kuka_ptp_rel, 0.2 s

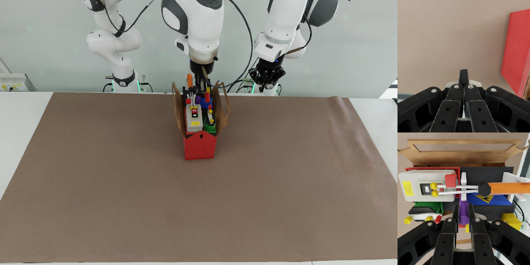R joints 12 12 32 -81 -2 86 130, 433 -13 305, -13 -2 -99, -99 -7 13, 16. L joints -20 -19 -8 -115 -2 97 -30, 421 216 311, 0 0 -100, 10 -100 0, 0. Camera 1059 -56 891, -60 5 -80, 3 100 4

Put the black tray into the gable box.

R: PTP_REL {A1 -0.14, A2 -1.75, A3 -0.04, A4 -3.24, A5 0.01, A6 2.58, A7 0.23}
R: GRIP(0.0)
L: GRIP(0.3)
